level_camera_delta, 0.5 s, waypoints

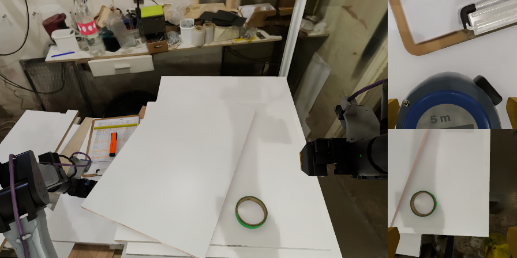R 274 408 264, -1 88 47, 100 2 -2, 93. L -426 853 444, 8 91 41, 98 -1 -18, 92. Camera 712, 0 76 65, 100 1 0

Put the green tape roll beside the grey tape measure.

L504422497498501501492
